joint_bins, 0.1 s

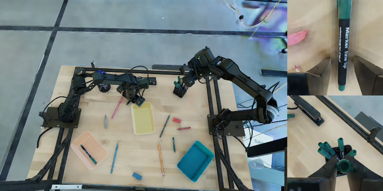R joints -44 70 69 -56 1 1, 218 -246 234, 38 36 -85, 69 -73 0, 10. L joints 22 125 88 -56 0 -34, 144 89 13, -1 4 -100, -56 -83 -2, 28. Camera -298 -6 1039, 42 1 -91, 5 -100 1

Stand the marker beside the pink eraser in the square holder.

130 126 122 133 130 128 0 128 128 128 128 127 127 0
